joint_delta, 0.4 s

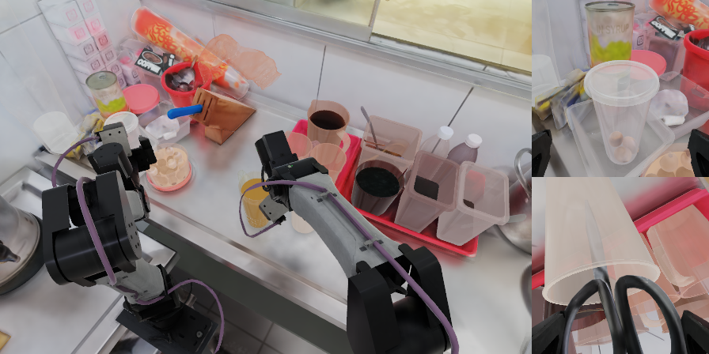R joints 50 111 92 -45 30 -109, 360 74 165, 63 -2 -78, 37 89 27, 73. L joints 50 82 23 49 0 0, 256 537 178, 63 75 -18, 77 -64 0, 89. Camera -60 -49 767, 54 29 -79, 48 -88 0

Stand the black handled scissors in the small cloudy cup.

R493497484514498495485 L500500500500500500501
